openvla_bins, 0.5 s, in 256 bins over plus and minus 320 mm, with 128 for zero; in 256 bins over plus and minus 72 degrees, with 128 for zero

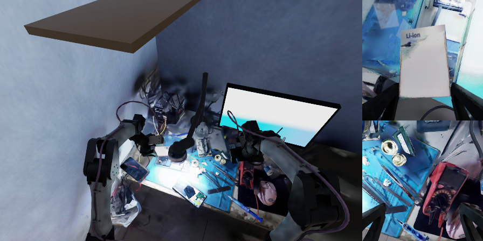R 293 187 839, -1 50 87, 100 -5 4, 89. L -138 164 956, 51 56 65, 3 74 -67, 62. Camera 879, -1 -69 -72

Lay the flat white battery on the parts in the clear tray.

128 128 128 128 128 128 254 129 129 137 128 137 136 116
